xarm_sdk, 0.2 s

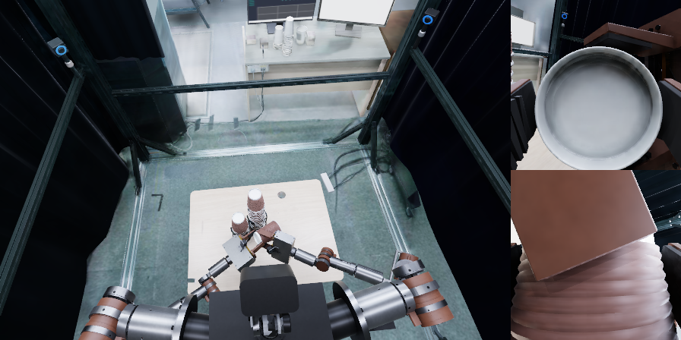R 333 -16 271, 52 85 -9, 33 -10 94, 69. L 332 6 271, 51 -85 14, -85 -47 24, 64. Camera -83 15 1514, 53 -2 -85, -8 -100 -3
right.set_servo_cartesian([332.9, -15.9, 270.8, 95.3, -19.3, 147.1])
right.set_gripper_position(813)
left.set_servo_cartesian([331.9, 6.4, 271.0, 59.6, -73.8, 60.2])
left.set_gripper_position(757)

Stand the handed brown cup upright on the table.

right.set_servo_cartesian([333.1, -15.7, 270.8, 95.3, -19.3, 147.0])
right.set_gripper_position(786)
left.set_servo_cartesian([332.1, 6.6, 270.9, 59.5, -73.9, 60.3])
left.set_gripper_position(746)
